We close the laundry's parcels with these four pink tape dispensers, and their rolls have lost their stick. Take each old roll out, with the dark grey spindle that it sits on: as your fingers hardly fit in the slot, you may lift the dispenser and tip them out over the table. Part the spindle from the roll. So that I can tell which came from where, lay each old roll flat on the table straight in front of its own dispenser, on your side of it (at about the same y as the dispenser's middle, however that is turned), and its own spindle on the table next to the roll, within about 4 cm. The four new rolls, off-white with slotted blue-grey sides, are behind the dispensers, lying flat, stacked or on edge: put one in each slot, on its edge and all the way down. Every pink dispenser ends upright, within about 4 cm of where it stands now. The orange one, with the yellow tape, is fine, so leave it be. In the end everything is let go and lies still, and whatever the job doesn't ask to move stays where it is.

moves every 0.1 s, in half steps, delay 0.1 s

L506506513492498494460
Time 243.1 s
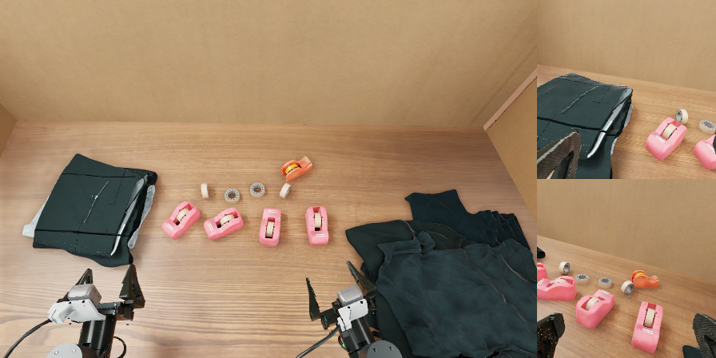C560 R532674296464502593593487536092 L421674295494505600598483507092

L513512526481496488460
L524522557459492472472
L528510579447484462490
L533504602440476451495
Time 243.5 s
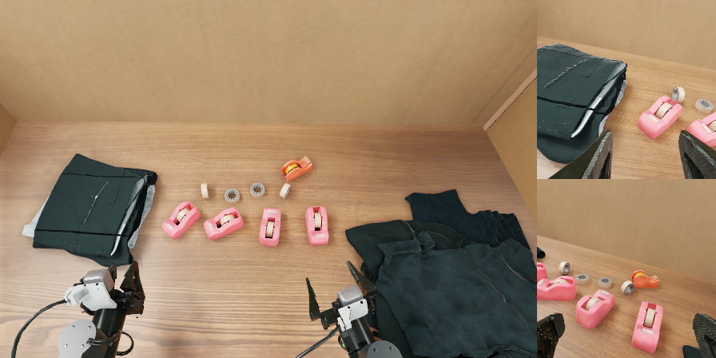C560 R532674296464502593593487536092 L426683302497533594596476511043

L535506611439470447500
L539512618435470443500
L547516624434470438500
L555512633437474436500
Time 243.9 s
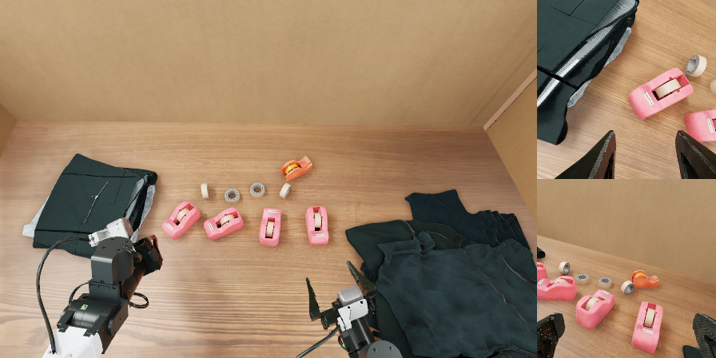C560 R532674296464502593593487536092 L432691319497574567586467540043

L563518637436476434500
L556522619447478440500
L551522602458480447500
L540522566475486460500
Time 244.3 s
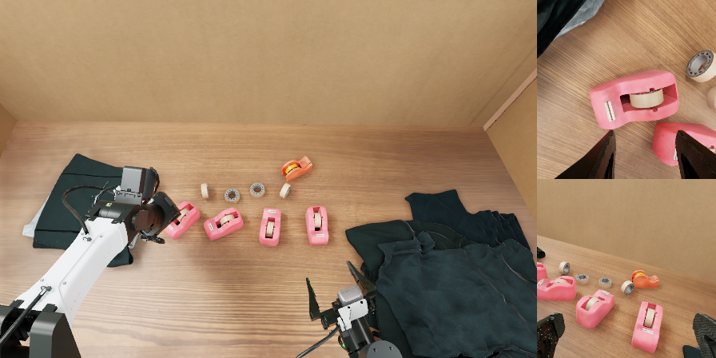C560 R532674296464503593593487536092 L441699337514593535570466563043

L532522544490490474500
L519516521497494484500
L513508518502496490500
L509498519505498493500
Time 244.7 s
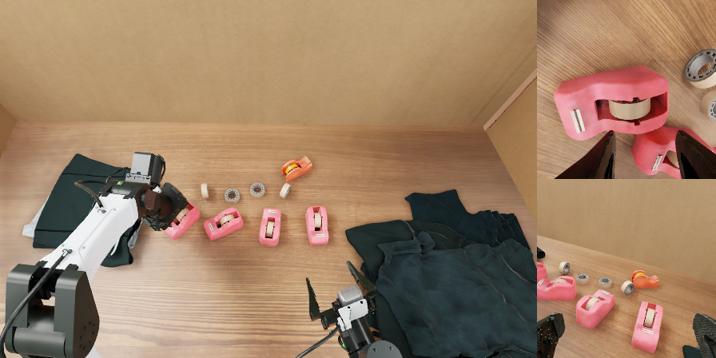C560 R532674296464503593593487536092 L444703341521593530564464568043

L508498515
L505498512
L505500512
L505500512
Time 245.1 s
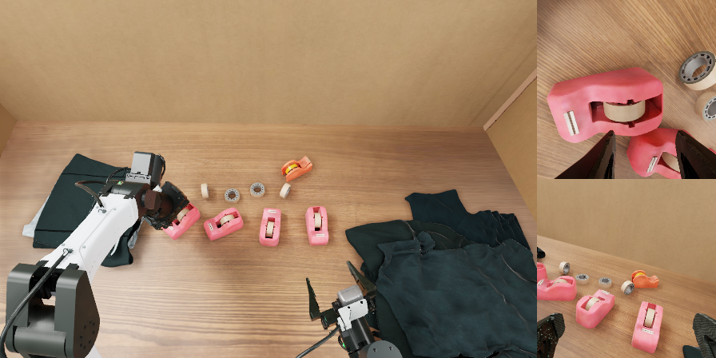C560 R532674296464503593593487536092 L445703341521593530563463568043

L505500512
L505500512
L505500512
L505500512
L504500510
L504498510
L502494509
L502494509
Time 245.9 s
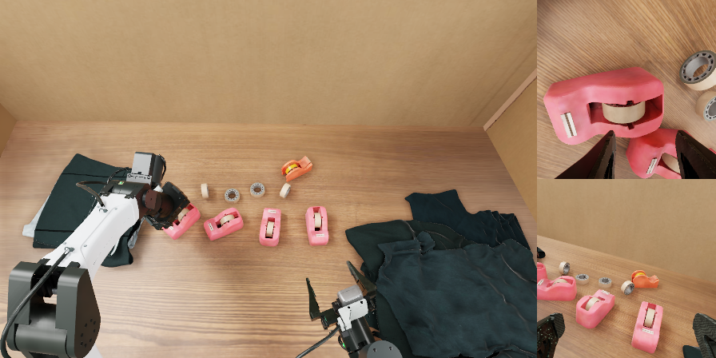C560 R532674296464503593593487536092 L445703341522593530563463568043

L501494510
L501494510
L501494510
L501492510
L501492510
L501492510
L500494508
L501494507
L501494507
L501494507
L501494507
L501494507
R494506511489504499480 L501502510
R486512523477506499480 L502510511
R472522552450516499490 L502514517504500499500
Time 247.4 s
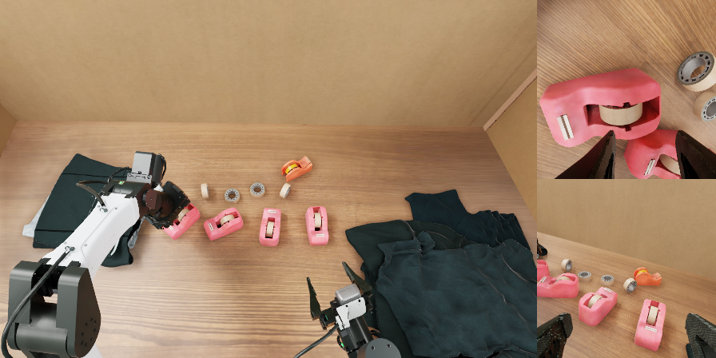C560 R529679297462511592591489539072 L445704342523592531563462568043

R469508576438528499500 L503514519506500500500
R466504600426540499500 L501518510500500500500
R469506609424546499500 L500524500
R464506616425548500500 L500518497
